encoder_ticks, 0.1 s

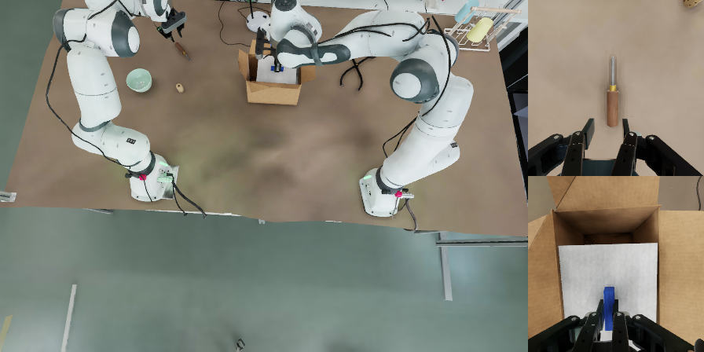R joints 25 25 27 -100 -17 126 -29, 448 -26 188, 7 3 -100, 100 -1 7, 15. L joints -10 34 8 -99 -5 132 136, 669 487 86, 0 0 -100, -69 73 0, 42. Camera -317 -10 1201, 26 1 -97, 6 -100 1
2329,2335,2359,906,1856,3483,1713,15,1929,2433,2134,919,1990,3556,3601,42

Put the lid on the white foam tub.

2327,2332,2355,881,1846,3517,1720,0,1929,2433,2134,919,1990,3556,3601,42
